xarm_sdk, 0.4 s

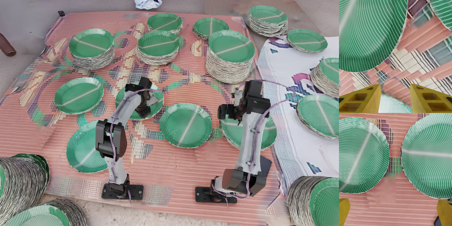R 285 -279 299, 46 1 -89, -2 -100 -2, 94. L 381 162 160, 23 10 -97, -66 -72 -23, 31. Camera -185 -5 982, 57 2 -82, 3 -100 0
right.set_servo_cartesian([284.8, -278.5, 299.1, -178.5, -27.1, -2.1])
right.set_gripper_position(850)
left.set_servo_cartesian([380.5, 162.5, 159.7, -166.7, -5.9, -44.1])
left.set_gripper_position(282)

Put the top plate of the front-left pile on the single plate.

right.set_servo_cartesian([284.7, -278.5, 299.1, -178.5, -27.1, -2.1])
left.set_servo_cartesian([411.9, 136.4, 125.5, -164.7, -0.4, -54.9])
left.set_gripper_position(283)
